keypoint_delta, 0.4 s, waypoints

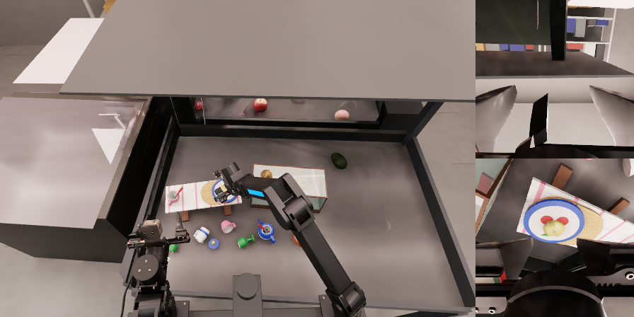R -59 1021 552, -28 86 42, -83 0 -56, 64. L -239 764 322, -8 11 99, -100 3 -8, 84. Camera 1219, -2 82 57, 100 2 0

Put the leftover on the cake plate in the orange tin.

R482550529504499499502500502
